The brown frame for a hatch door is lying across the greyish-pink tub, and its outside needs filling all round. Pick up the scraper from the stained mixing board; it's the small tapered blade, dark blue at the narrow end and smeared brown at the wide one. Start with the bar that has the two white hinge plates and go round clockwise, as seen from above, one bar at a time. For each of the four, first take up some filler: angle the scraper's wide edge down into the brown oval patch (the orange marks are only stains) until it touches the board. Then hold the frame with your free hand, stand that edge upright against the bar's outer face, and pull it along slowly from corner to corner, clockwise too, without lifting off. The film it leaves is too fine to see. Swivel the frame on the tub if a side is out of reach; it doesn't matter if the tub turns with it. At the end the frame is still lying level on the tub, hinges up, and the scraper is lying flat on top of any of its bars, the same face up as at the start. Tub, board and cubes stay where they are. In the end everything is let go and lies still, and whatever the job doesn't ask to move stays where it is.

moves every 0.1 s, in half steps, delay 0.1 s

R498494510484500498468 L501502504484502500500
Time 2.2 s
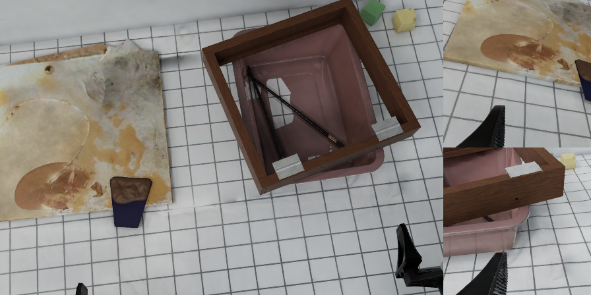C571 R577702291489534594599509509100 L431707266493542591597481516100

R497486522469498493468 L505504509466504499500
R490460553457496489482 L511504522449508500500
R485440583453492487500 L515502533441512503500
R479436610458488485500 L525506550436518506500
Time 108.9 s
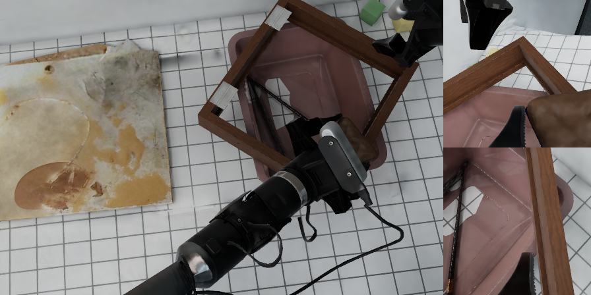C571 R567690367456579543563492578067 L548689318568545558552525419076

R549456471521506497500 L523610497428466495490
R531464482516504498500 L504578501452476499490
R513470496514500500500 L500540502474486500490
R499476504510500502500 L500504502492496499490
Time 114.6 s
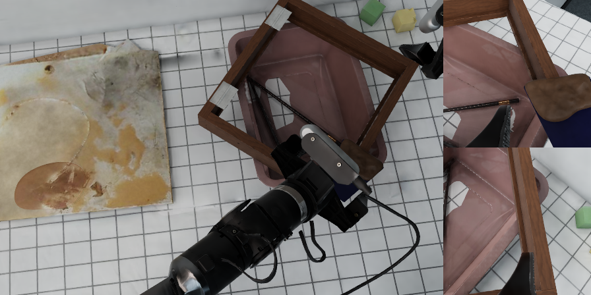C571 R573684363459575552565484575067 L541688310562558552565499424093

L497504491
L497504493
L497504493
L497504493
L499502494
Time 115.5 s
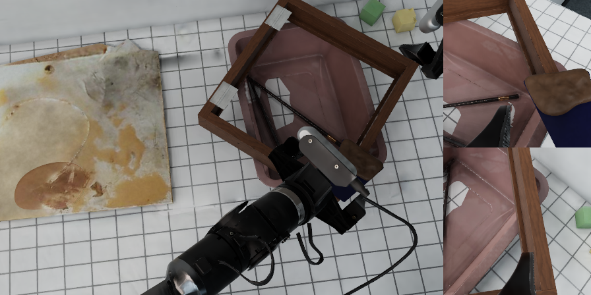C571 R573684363459575552565484575067 L540688309562559552565499424093

hold
hold
hold
hold
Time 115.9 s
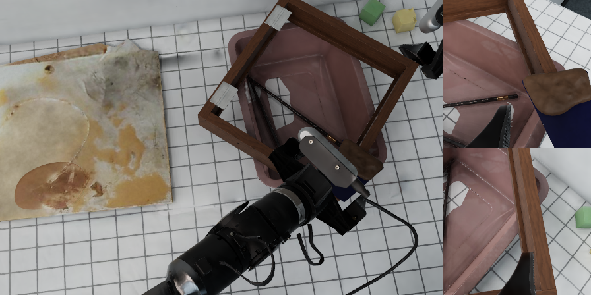C571 R573684363459575552565484575067 L540689309562559551565499424093

hold
hold
hold
hold
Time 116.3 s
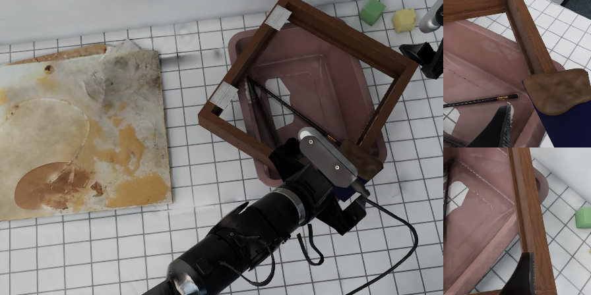C571 R573684363459575552565484575067 L540689309562559551565499424093

hold
hold
hold
hold
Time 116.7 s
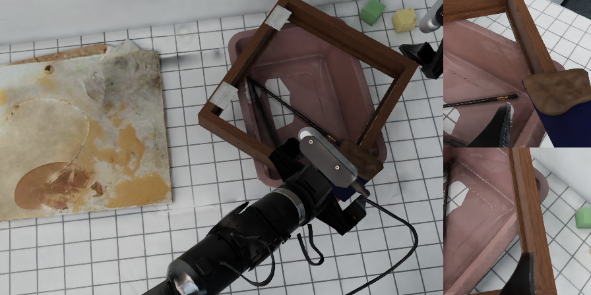C571 R573684363459575552565484575067 L540689309562559551565499424093

done
